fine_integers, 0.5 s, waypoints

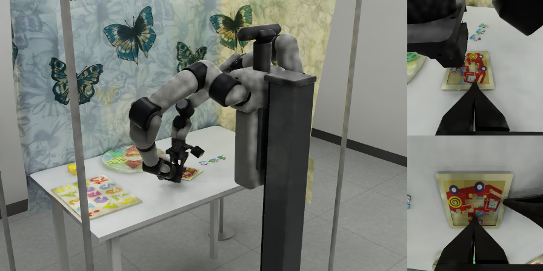R 339 88 16, -1 0 -100, -35 94 0, 0. L 281 126 16, 31 -79 -53, -94 -35 -3, 0. Camera -1113 1165 818, 72 -60 -34, -64 -77 0
33944,8833,1632,5644,-30814,21,0,28110,12634,1608,19298,-13682,10937,0

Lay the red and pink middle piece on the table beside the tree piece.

33918,9058,2269,5579,-30868,-82,4000,27099,13285,56,19654,-13811,10343,0
